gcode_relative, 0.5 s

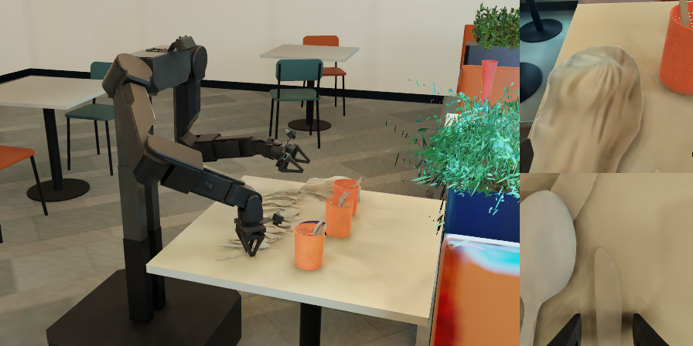R 428 -262 12, 1 -1 -100, 68 -73 1, 32. L 440 251 117, 92 5 -38, 4 -100 -2, 99. Camera 1003 -1722 833, -33 88 -34, 94 35 0

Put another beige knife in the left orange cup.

T1 G91 G1 X-0.2 Y0.8 Z-0.4 A0.3 B-0.3 C0.4 S14.6
